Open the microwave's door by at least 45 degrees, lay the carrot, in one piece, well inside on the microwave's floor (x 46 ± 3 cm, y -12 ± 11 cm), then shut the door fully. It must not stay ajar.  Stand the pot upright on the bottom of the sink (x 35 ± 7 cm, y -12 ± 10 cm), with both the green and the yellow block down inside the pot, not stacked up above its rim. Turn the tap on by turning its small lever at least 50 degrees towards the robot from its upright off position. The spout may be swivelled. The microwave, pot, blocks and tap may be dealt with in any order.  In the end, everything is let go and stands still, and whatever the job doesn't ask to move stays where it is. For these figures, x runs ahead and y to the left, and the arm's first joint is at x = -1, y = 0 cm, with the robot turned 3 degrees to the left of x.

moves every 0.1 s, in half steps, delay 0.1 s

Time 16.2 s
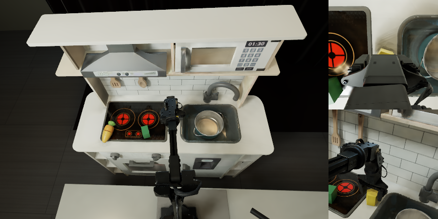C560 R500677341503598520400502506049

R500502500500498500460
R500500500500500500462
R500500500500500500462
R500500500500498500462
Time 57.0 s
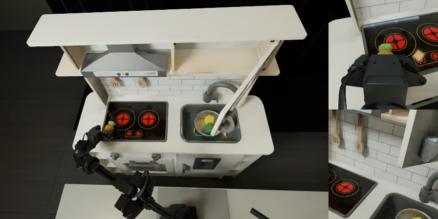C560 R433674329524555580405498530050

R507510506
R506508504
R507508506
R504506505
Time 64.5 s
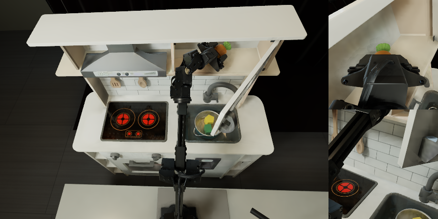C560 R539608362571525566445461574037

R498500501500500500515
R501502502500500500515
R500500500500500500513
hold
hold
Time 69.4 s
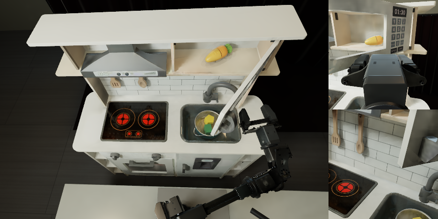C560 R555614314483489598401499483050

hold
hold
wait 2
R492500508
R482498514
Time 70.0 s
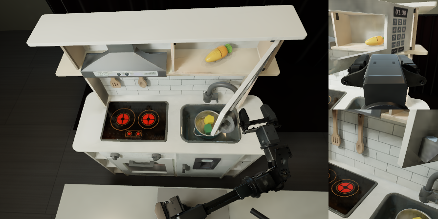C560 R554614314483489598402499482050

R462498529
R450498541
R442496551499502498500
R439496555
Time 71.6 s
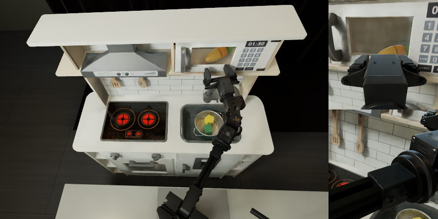C560 R534611348484490598401500484050

R503504507
R503504507
R503504507
R503504507
R503504507
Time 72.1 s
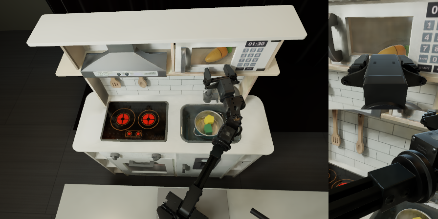C560 R534611348484490598401500484050

R504504505
R502504506
R503504507
R503506507
R502504506
R502504506
R503512492
R503520477
R502532454
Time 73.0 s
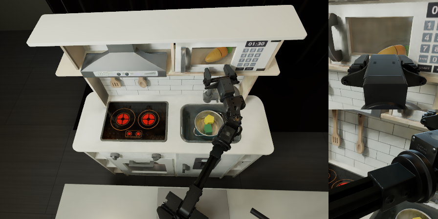C560 R534612348484490598401501484050

R499536433
R500530428
R505524437
R505510450
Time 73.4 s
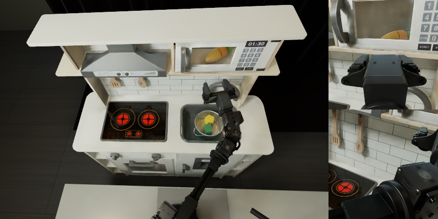C560 R533620339483492598401500483050

R503508462
R502502475
R503502486
R501500491
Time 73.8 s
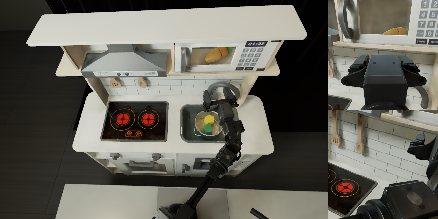C560 R534621334484492598401500484050

R501500491
R501500491
R502500490
R501500493
R500500496
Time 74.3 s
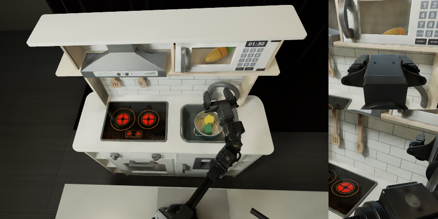C560 R534621334485492598401500484050

hold
hold
hold
hold
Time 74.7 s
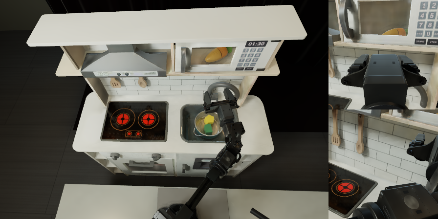C560 R534621333485492598401500485050

hold
hold
hold
hold
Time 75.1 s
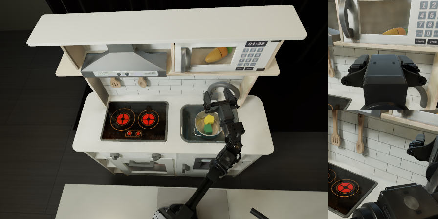C560 R534621333485492598401500485050

hold
hold
hold
hold
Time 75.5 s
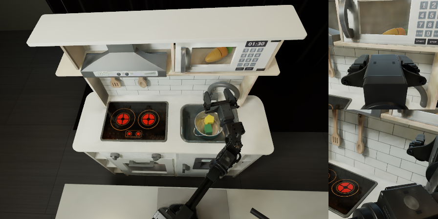C560 R534621333485492598401500485050

hold
hold
hold
hold
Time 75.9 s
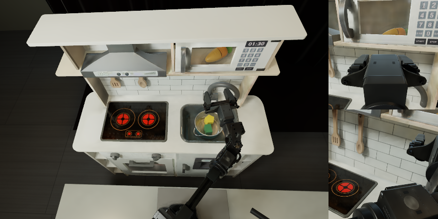C560 R534621333485492598401500485050

done
